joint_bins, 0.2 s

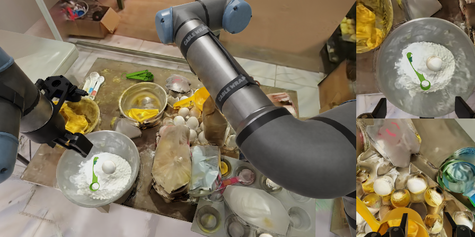R joints -61 -141 -39 -98 89 -8, 756 -55 148, -11 -8 -99, 58 -81 0, 49. L joints -71 -72 -120 -75 88 32, 395 289 222, 7 -2 -100, -23 -97 0, 88. Camera 158 2 741, 56 4 -83, 8 -100 0

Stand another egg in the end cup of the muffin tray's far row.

128 128 118 139 128 126 143 128 128 128 128 128 128 255
